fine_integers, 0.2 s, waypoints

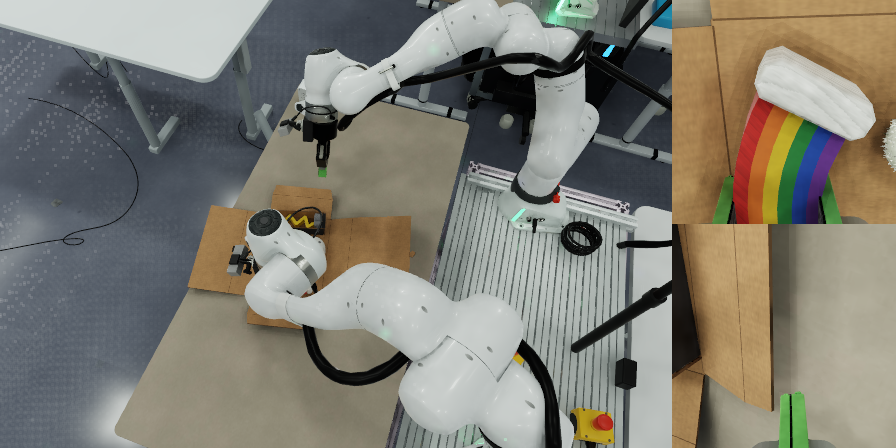R 609 -197 70, -10 42 -90, 20 -88 -43, 0. L 589 156 25, 0 0 -100, 22 -98 0, 41. Camera 305 570 1169, 16 -48 -86, -95 -32 0
60857,-19654,7037,-26861,-3038,694,0,58925,15601,2470,31202,3421,-39,4079

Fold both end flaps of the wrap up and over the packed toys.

60844,-19652,7098,-26941,-3026,683,0,58905,15574,1791,31201,3461,-3,77
